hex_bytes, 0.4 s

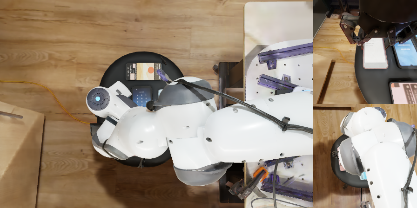R -167 1315 130, 0 100 0, 100 0 2, 77. Camera 856, 0 99 12, 100 0 0

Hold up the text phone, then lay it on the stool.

8048018047F37F97F7001
